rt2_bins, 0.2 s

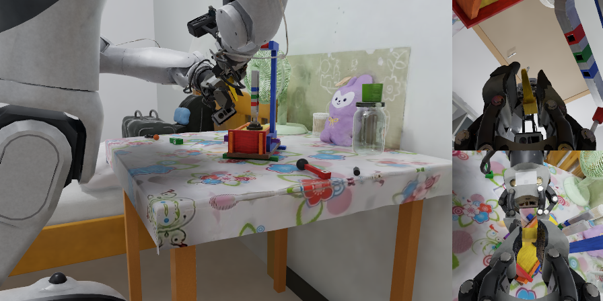R 352 -6 212, 23 89 -40, 89 -2 45, 17. L 377 3 162, 15 -95 -28, 85 -2 52, 19. Camera -22 -813 207, 41 89 -20, 91 -42 0

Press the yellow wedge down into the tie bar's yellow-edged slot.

0 127 129 128 128 128 128 243 126 137 130 128 128 128 204
